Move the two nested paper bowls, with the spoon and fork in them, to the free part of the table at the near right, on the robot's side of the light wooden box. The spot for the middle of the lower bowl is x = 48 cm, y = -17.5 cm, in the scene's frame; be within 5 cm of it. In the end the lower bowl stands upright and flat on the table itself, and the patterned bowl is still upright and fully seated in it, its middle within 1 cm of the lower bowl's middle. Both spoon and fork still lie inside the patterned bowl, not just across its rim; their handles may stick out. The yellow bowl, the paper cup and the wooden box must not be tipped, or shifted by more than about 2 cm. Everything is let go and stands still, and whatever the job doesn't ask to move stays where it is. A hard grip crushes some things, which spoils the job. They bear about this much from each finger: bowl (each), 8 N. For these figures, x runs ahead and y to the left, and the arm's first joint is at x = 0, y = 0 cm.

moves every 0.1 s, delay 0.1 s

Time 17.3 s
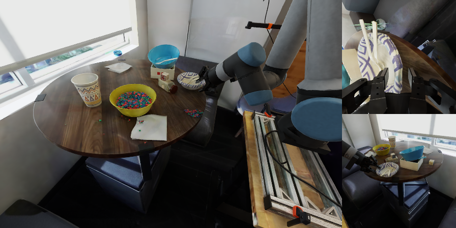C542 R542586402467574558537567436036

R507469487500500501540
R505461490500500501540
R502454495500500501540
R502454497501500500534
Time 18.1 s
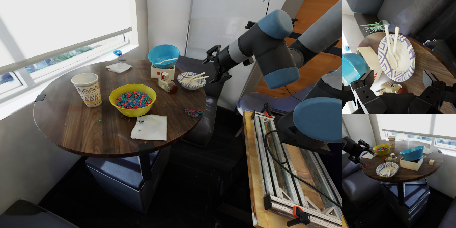C542 R545567397467575558537567435085

R498498501
R499499501
hold
hold
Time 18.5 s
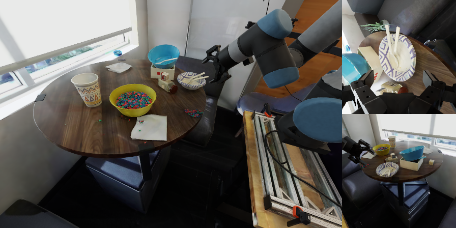C542 R545566397467574558537567436084

hold
hold
hold
hold
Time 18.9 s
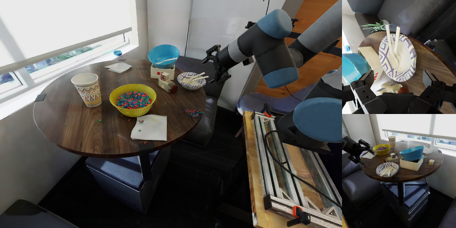C542 R545566397467574558537567436084

hold
hold
hold
hold
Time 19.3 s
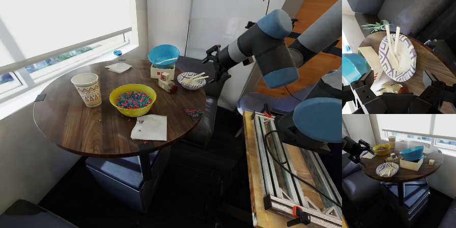C542 R545566397467574558537567436084

hold
hold
hold
hold
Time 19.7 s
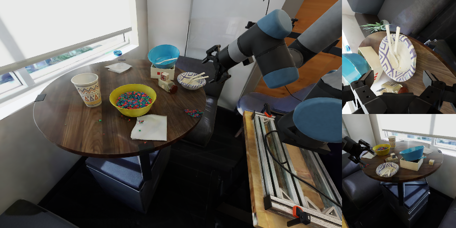C542 R545566397467574558537567436084

done
